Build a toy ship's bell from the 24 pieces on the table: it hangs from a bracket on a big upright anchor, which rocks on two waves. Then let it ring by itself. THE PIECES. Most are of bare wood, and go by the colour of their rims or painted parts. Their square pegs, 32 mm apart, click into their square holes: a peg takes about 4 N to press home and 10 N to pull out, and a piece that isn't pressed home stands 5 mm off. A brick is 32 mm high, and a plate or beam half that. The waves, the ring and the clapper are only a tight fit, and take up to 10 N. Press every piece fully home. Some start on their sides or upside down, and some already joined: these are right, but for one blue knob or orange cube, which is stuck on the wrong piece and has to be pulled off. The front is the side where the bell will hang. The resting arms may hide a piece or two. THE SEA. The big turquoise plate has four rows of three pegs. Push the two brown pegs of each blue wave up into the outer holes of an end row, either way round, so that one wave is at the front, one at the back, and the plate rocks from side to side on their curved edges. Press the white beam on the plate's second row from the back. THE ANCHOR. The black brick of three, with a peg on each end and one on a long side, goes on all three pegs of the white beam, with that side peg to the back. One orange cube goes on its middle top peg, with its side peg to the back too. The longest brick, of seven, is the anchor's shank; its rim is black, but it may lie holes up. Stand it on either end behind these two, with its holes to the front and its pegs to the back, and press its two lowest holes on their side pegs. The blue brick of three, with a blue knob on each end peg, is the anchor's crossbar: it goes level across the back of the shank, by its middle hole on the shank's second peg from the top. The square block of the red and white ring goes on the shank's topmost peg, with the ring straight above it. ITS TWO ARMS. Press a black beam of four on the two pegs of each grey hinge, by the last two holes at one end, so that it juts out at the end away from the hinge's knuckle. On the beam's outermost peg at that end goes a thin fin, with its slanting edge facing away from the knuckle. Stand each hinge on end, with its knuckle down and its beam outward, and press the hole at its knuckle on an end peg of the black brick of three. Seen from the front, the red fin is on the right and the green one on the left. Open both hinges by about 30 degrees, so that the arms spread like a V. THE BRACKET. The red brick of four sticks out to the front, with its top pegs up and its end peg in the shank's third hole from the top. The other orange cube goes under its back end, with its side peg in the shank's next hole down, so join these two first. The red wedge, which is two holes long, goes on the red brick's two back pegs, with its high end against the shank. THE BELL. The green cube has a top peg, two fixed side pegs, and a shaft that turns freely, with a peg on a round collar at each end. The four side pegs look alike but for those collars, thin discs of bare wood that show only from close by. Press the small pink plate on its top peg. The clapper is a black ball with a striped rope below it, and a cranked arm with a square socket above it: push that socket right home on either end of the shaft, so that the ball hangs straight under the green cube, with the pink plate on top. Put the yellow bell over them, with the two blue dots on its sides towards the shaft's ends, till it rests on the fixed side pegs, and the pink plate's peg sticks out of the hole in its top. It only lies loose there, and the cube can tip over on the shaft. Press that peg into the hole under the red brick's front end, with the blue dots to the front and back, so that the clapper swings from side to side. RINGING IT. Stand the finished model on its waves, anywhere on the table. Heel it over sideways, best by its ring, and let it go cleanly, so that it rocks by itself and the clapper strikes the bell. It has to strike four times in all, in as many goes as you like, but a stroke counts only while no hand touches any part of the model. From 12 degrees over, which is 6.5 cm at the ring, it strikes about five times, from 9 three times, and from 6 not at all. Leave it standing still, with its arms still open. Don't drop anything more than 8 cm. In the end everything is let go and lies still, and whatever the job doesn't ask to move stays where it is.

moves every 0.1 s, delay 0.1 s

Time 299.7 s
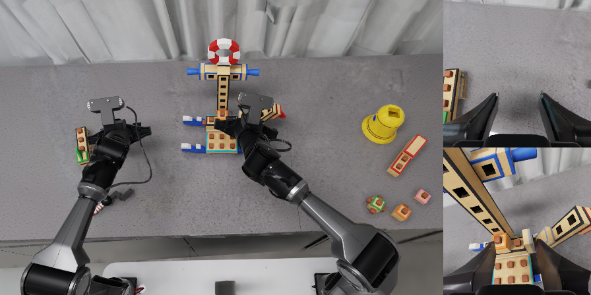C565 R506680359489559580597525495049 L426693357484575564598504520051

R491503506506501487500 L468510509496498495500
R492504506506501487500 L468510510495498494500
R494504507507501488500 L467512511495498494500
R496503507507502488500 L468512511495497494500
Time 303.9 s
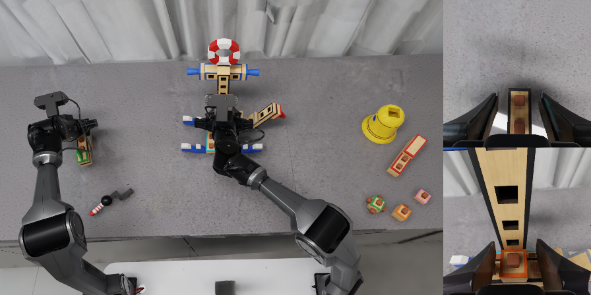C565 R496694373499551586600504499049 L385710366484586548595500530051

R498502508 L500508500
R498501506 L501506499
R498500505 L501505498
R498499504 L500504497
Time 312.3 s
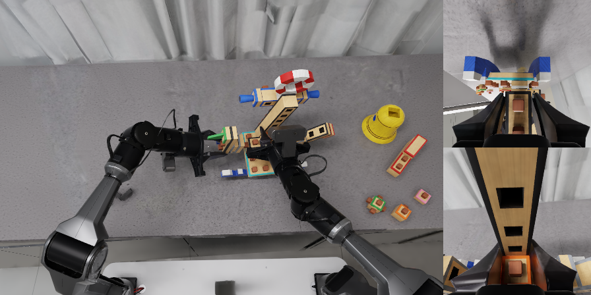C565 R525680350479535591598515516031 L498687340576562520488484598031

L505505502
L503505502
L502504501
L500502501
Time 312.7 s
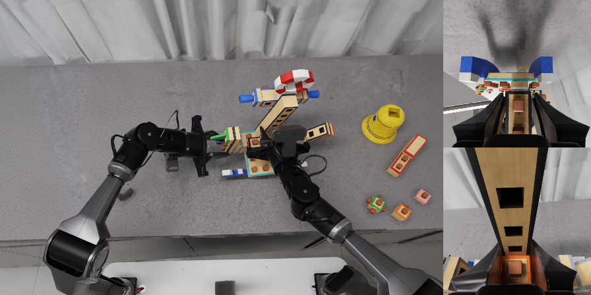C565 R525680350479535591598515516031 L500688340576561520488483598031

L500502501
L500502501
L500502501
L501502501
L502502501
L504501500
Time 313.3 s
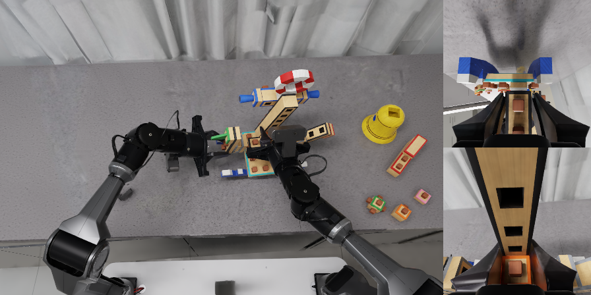C565 R525680350479535591598515516031 L500689340576561521487483598031

L504502501
L503501501
L502500501
hold
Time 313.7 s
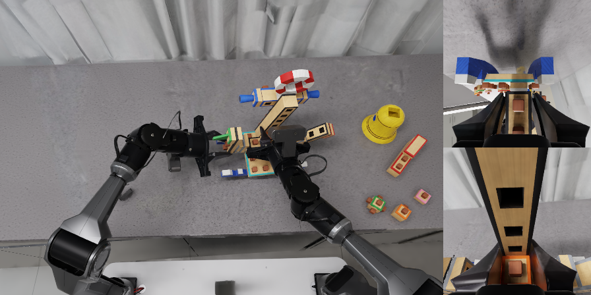C565 R525680350479535591598515516031 L501689341576561521487482598031

hold
hold
R494500498499498501490 L504499499
R489499496499496502490 L507499498499501500490
R482498494499493504490 L511499496
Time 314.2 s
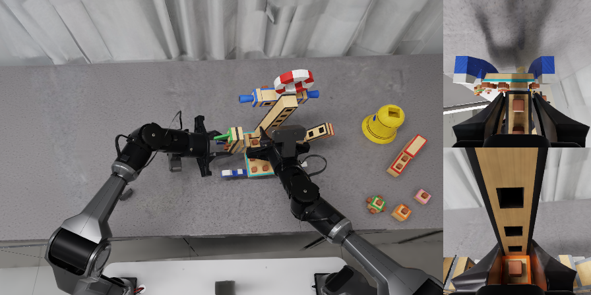C565 R525680350479535591597515516031 L502689341576561521487483598031

R475496492499491506490 L515497495499502498490
R473496491499490507490 L515497494499502498490
R471495490499490508490 L515496494500502497490
R472495490499490507490 L513496494500502497490
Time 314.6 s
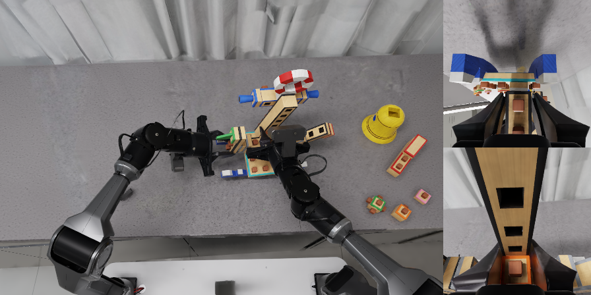C565 R525680350479535591597515517031 L503690341576562520487484598031

R472496490499490507490 L512497493500502498490
R473496490499490507490 L512497493499502498490
R472496490499490507490 L512497493499502498490
R479497492499493505490 L510498495
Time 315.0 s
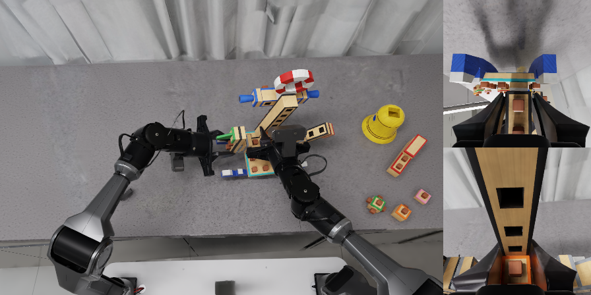C565 R525680350479535591597515517031 L503689341576561521487484598031

R485498494499495504490 L507498496500502499490
R488499496499496503490 L506499496
R490499497499497502490 L504499497500501500490
R493499497499498502490 L503499498
R496499498500498501490 L502499498
R498499499500499501490 L501499499501500500490
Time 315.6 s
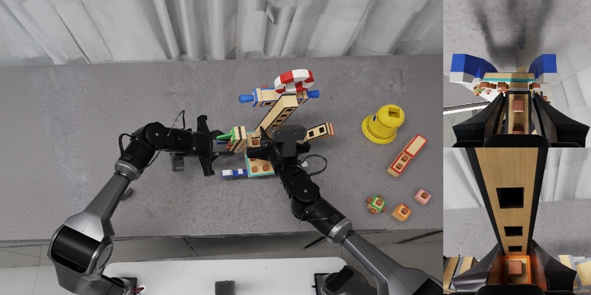C565 R525680350479535591598515516031 L503690341576561520487484598031

R501500500500501500490 L500499500
R502500500 L499500500
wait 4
L499501500501501495490
L499502500501502488490
L499502499501503484490
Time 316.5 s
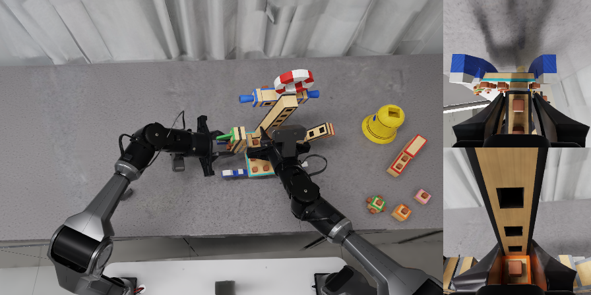C565 R525680350479535591598515516031 L503690341578559520487484598031

L500501498502504482490
R499498500 L500500498502505481490
R499498500 L500499498502505481490
L500499499501505480490
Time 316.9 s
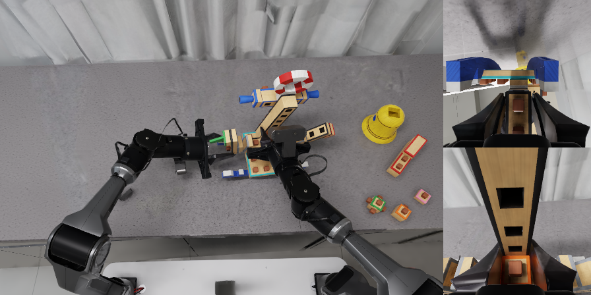C565 R525681350480535591598514517031 L503691341588543520487482598031

L500499498501506480490
L500498498501506479490
L500498498502506479490
L499497497501505484490
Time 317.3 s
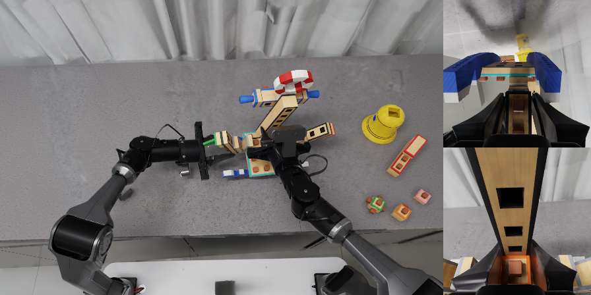C565 R525681350480535591598513516031 L504692341595525518487482597031

L499496497500503489490
L499495497499503493490
L499494497499502494490
L499494497499503494490
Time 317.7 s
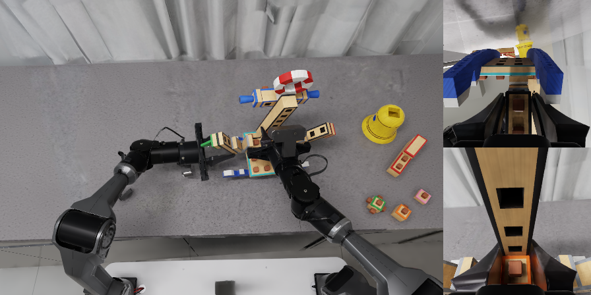C565 R525681350480535591598513516031 L504692341597518517487482597031

L499495497499503494490
L499494497499502495490
L500494497499501496490
L501495497499501497490
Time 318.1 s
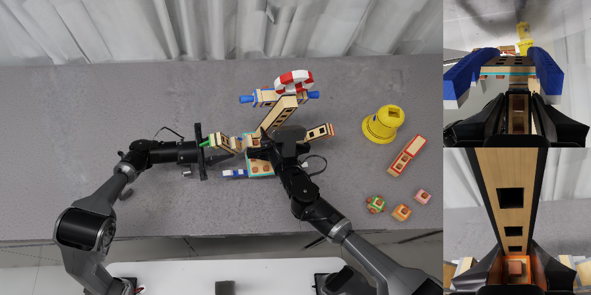C565 R525681350480535591598515516031 L503692341597516515488482598031

L501495498499501497490
L501495498499500497490
L502495498
L501495499
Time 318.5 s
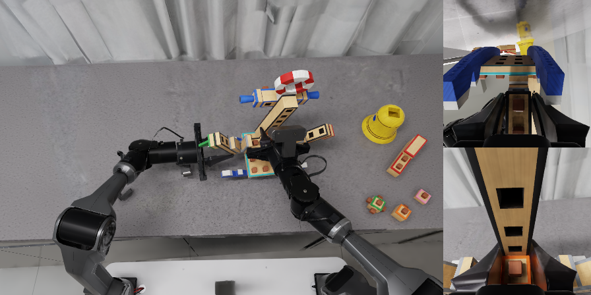C565 R525681350479536591598515516031 L503692341598515515488482598031

L500495501
L501495501
R501499500 L501495501
R501499500 L501495501
L501495501
L501496501
L501495501
L501495501
L501495501
L501496501
L501496501
L501495502
L501495502500500498514
L501496502500500498513
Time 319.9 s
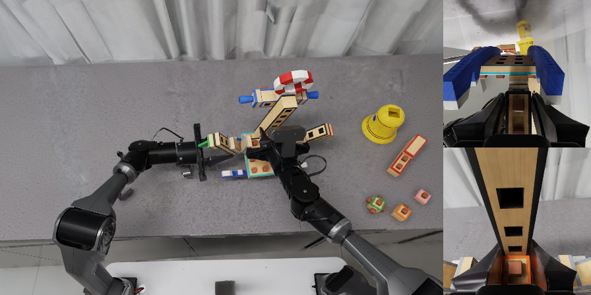C565 R525681350479536591597515516031 L503692341598515515487483598032

L501496502500500498511
L499496504
R501505500 L499496505
R501504500 L499496505
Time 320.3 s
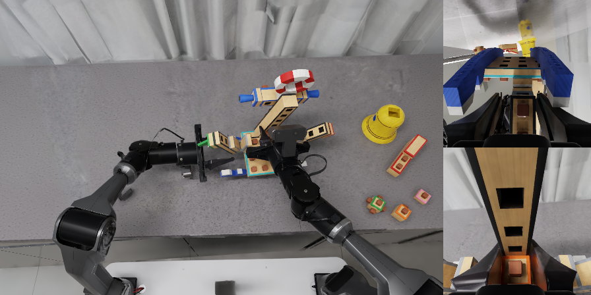C565 R524679350479534591597516517031 L503692340598515514489482598043

R501504500 L486495503499498499500
R501504500 L473494501
R501504500 L462494498500497501500
R501503500 L458495493501497504500
R501503500 L461497484500498506500
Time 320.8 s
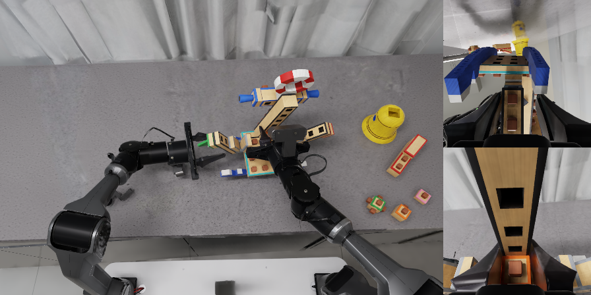C565 R524679350479534591597516517031 L495690343597514521482483597043

R501503500 L464502476500500509500
R501503500 L466511471497502513500
R501502500 L467520468495503517500
R500503505497500496490 L465531465492502522500
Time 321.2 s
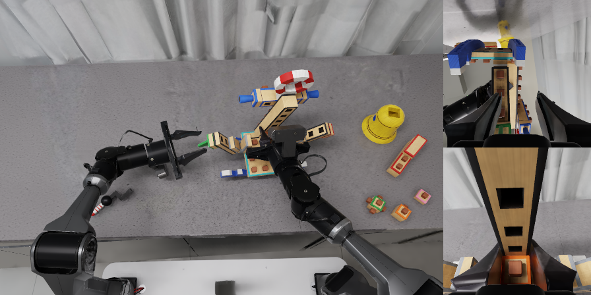C565 R524680349479535591597515517031 L483684343594514532470484594043

R498504510494499493490 L462537464490501526500
R497503510494499494490 L469538470491501524500
R494503511493498494490 L466541474490499525500
R490503511492496494490 L460544476489496527500
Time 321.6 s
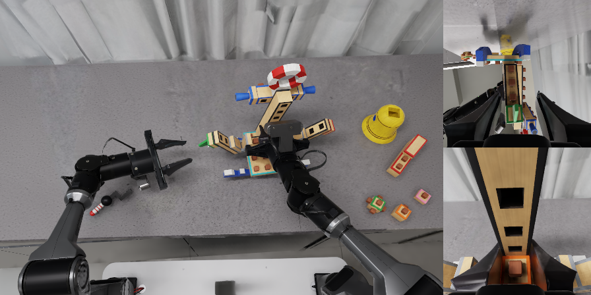C565 R525681352482541589598509516031 L474685335590526535468486594043

R488501509494494496490 L463542481490497525500
R481502508495491497490 L459544482489496526500
R475502509495488498490 L454545481488494527500
R475498508497488500490 L458544484489495525500
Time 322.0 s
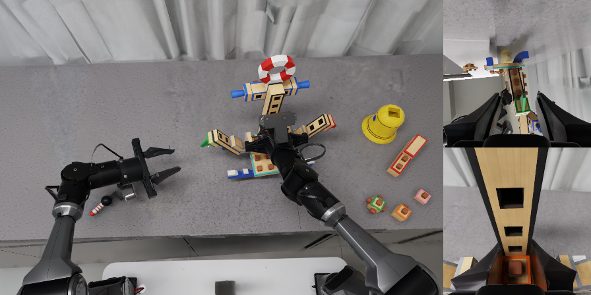C565 R525685354485552584599501517031 L465687330584539538464489593043

R470497509498485500490 L455545484489494526490
R466496510498484502490 L449546484488492528490
R467492510500486503490 L453544486489493526494
R463488511502484505490 L449544485487492527500
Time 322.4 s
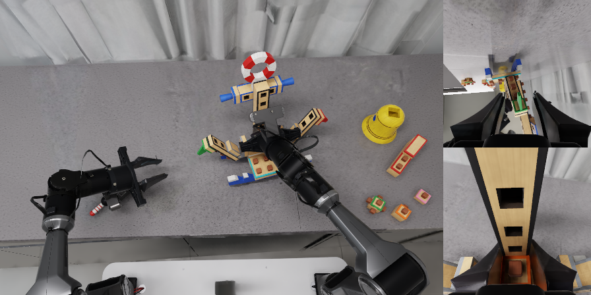C565 R520690355481563575596496528031 L456690326575552540458490590034

R460485513504482507490 L444544484486491528500
R464481513506484508490 L449541486488492526500
R461477515508484510490 L446540485487492527500
R458475518508484511490 L441539483487491528500
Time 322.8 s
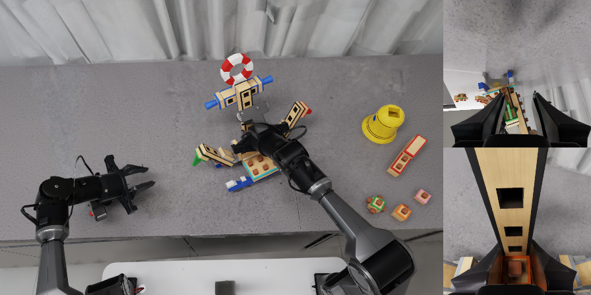C565 R513694356471569566590496544031 L447694322564565542452491587033

R464475517509487512490 L445536485488492526500
R462476518510487513490 L442535484487492527500
R460478520510487514490 L437536482486491528500
R465478519509490514490 L442534483487492526500
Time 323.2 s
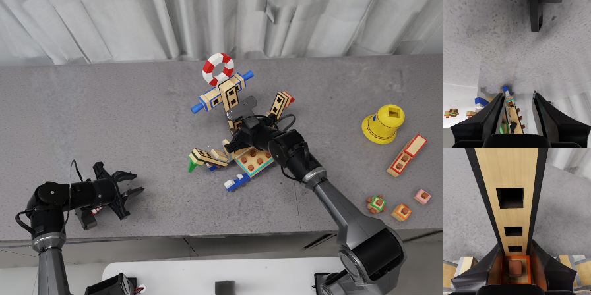C565 R504694358458569559579496561031 L439698318551575542445491583033

R466478521510490515490 L439533481486492527500
R466478523510491516490 L434533479485491529500
R471478521509494516490 L437531481486492527500
R477481519508497515490 L436529481486492527500
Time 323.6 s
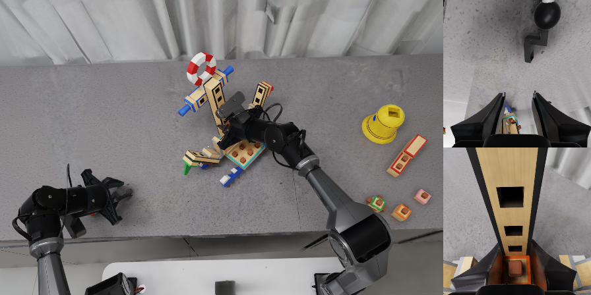C565 R495694362444564553567497574031 L430702314538584540439490579033

R483483516507500514490 L437528482486493526500
R486484516506502514490 L437526482486493526500
R488485515505504513490 L441524483487494525500
R491488513504506513490 L444524485488495524500
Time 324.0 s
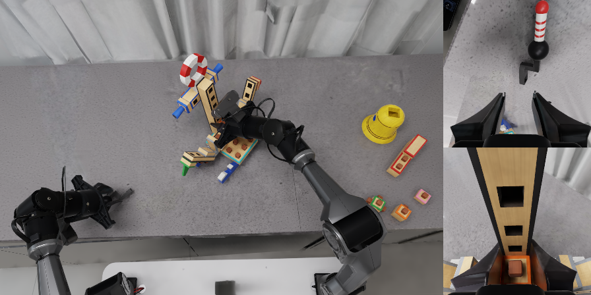C565 R490694364437559550560495580031 L422705311527589536435490575033

R494491512503507512490 L446524487489496523500
R496493510502507511490 L447524488490497522500
R497495509500508510490 L448524490491497522500
R498497509500508509490 L449524490491497522500
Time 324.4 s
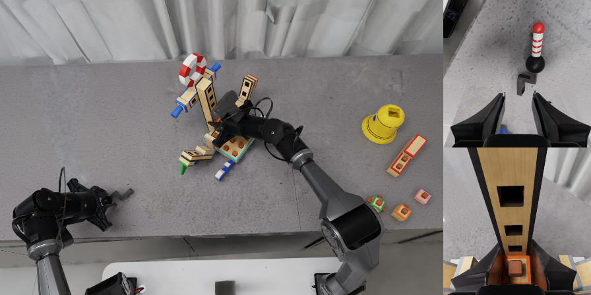C565 R489694365435556551559495581031 L419706309522592533433490573033

R499498508499508509490 L448524491491497522500
R499500508499508509490 L448523492492498522500
R499501508499507509490 L448522493492498522500
R499501507499507508490 L450520495493499522500
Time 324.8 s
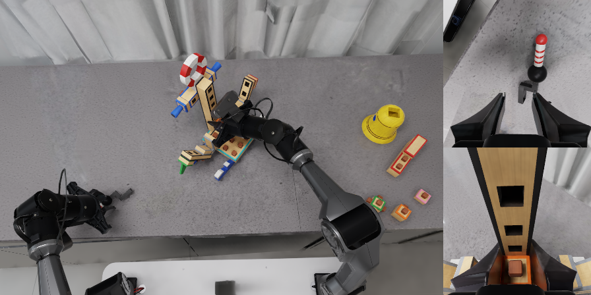C565 R488694365434554552559495580031 L417709307520593530431491572033

R499501507498507508490 L452519496494499521500
R500500507498508508490 L453518496494500520500
R500501507498508507490 L453517496494500520500
R500501507498508507490 L454517496494500520500
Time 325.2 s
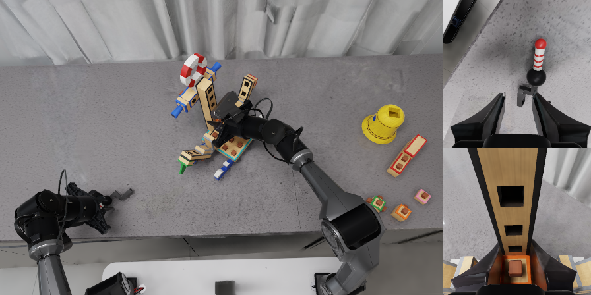C565 R488694365434554552559495581031 L417709307519594530431491571033

R500501507498507507490 L454517496494500520500
R500500506498506507490 L457515496494500519500
R499500504498505505490 L462511494495501518500
R499500502498503503490 L468507493496501515500
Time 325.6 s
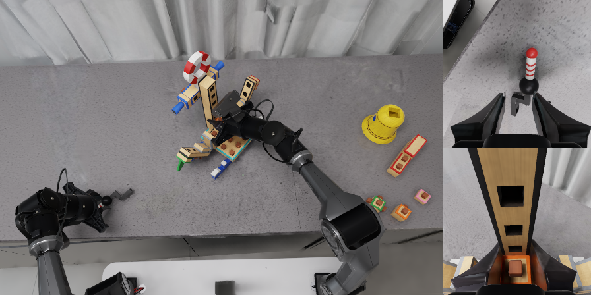C565 R488694367434552555563498578031 L412712308513595528430489571033

R499500501499502503490 L474505491496502513500
L479504491496502510500
L484503492496502509500
L488502494497502507500
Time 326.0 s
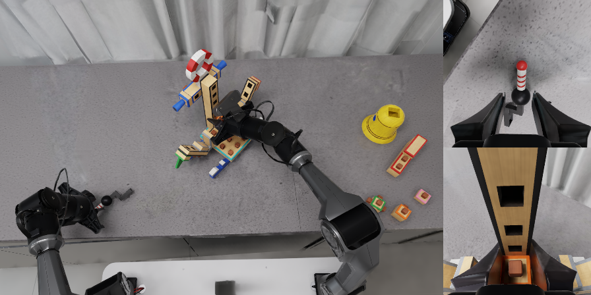C565 R488694367434550556565500576031 L408713307507596527431485571033

L491502495498501505500
L495501497
L497500499
hold
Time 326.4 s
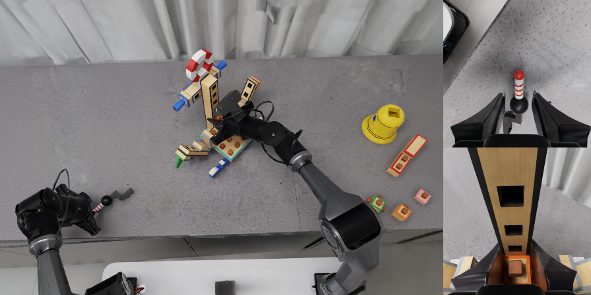C565 R488694367434550556565500576031 L405714306502597524433484572033

hold
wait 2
R499500499499499500539
R499500499499499500539
R499500499499499500532
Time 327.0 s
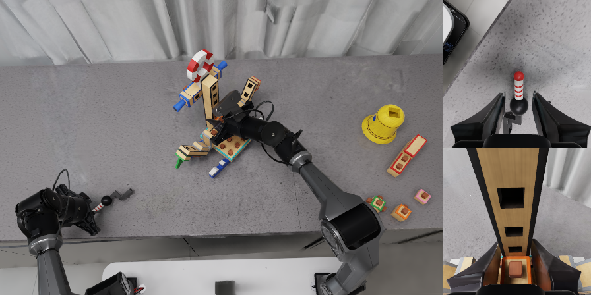C565 R488694368434550556565499576047 L405714305502597524433483572033

R499500499499499500512
hold
hold
hold
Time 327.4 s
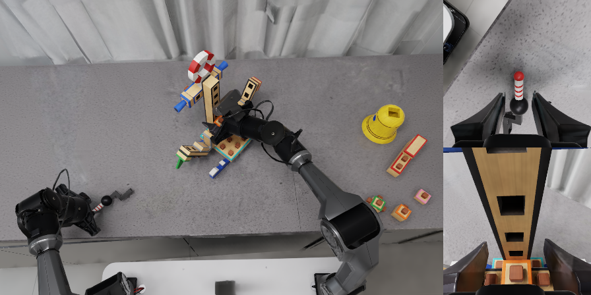C565 R488694368434550556565500576069 L405714305502597524433483572033

L501504502
L502509504500499500500
L502513505
L502515503
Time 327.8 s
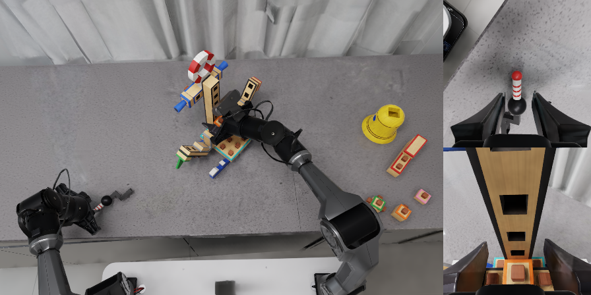C565 R488694367434550555564500577069 L405714306501597525432482571033

L502514502
L502511501
L502511501
L502511501
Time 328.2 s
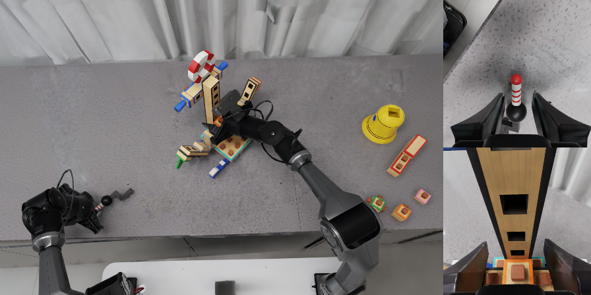C565 R488694367434550555564500577069 L405718307501597525432483571033

L502511501
L503509501
L503508500
L503505499
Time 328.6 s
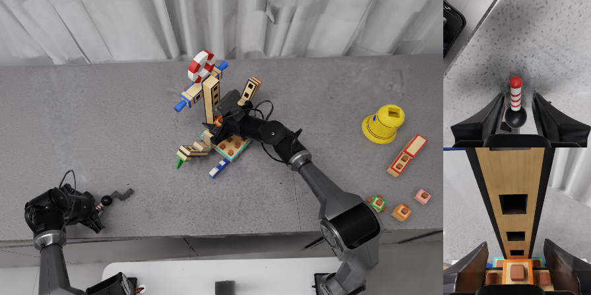C565 R488694367434550555564500577069 L405720308501597525432482571033

L502504499
L502503499
L502503499
L502503499499501499467
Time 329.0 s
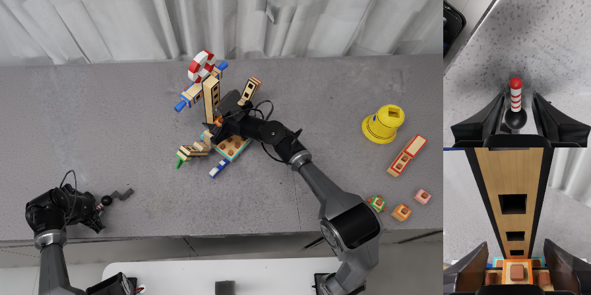C565 R488694367434550555564500577069 L405720308501597525432483571033

L502503499499501499467
L502502499499501499482
L502501499499501500489
L502501499499501500489
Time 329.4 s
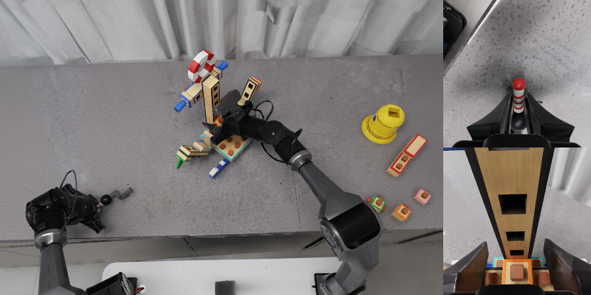C565 R488694367434550555564500577069 L405721308501597524432483571013

L502501499499500499489
L501501498
L501501498
L501501498
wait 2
R509494492 L502489500500501500490
R518488484 L504477500
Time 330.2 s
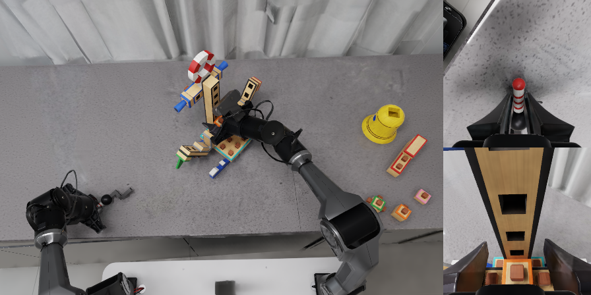C565 R488694367434550555564500577069 L405721308502597524432483572013

R525482477 L515472503503507501490
R526479474 L525471508507511503490
R524481474 L534475510510516504490
R521486475498499500500 L538479511511517504490
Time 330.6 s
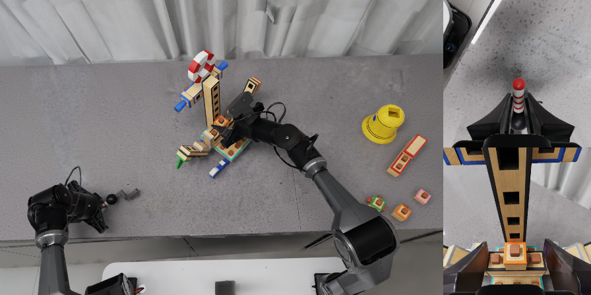C565 R496688362434550556565500576069 L412716308505597523439484578013

R515493481 L528483509509513504490
R509499485497499501500 L529484510510513504490
R505503488497499501500 L532484512511514504490
R503505491497500501500 L527485513511512503490
